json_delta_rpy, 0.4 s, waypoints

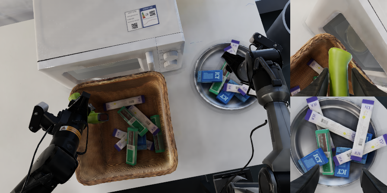R 340 -364 152, 16 -12 -98, -76 -65 -4, 59. L 309 116 256, 67 -3 -74, 57 -62 54, 31. Camera 158 -104 889, 22 6 -97, -16 -98 -10

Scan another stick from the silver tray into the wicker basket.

{"right": {"position": {"x": 14.0, "y": -40.8, "z": -18.4}, "rotation": {"roll": -1.4, "pitch": 4.0, "yaw": -4.9}}, "left": {"position": {"x": -0.2, "y": 0.1, "z": 0.2}, "grip": 0.00}}
